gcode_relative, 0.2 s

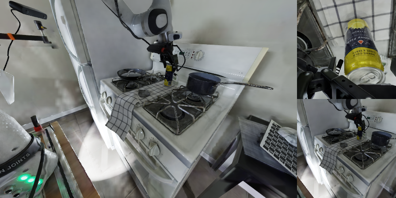R 732 -118 121, 31 -14 -94, 40 92 0, 87. Camera 136 -408 282, 67 52 -53, 63 -78 4

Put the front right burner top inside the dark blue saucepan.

G91 G1 X-0.1 Y-1.2 Z0.8 A0.0 B0.0 C0.0 S87.6
